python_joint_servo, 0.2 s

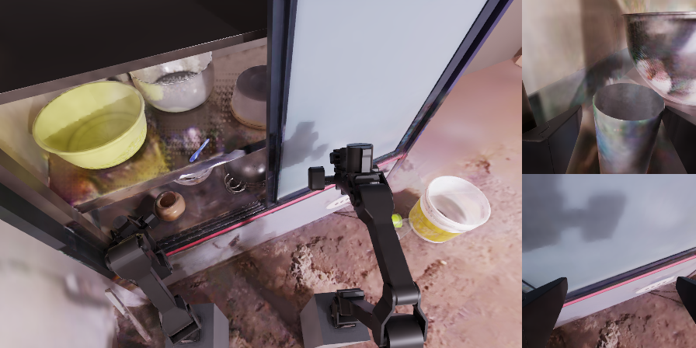R joints -1 69 73 -44 -1 0, 349 -230 276, 75 1 -66, 0 -100 -1, 86. L joints 28 116 20 88 -19 -2, 327 469 70, 67 73 -12, 74 -68 0, 65. Camera -98 18 932, 57 -4 -82, -8 -100 -1
right.servo_j([-0.010, 1.208, 1.269, -0.775, -0.011, 0.009])
right.gripper.move(0.086)
left.servo_j([0.492, 2.023, 0.358, 1.541, -0.332, -0.037])
left.gripper.move(0.065)

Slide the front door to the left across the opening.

left.servo_j([0.481, 1.962, 0.342, 1.468, -0.347, -0.049])
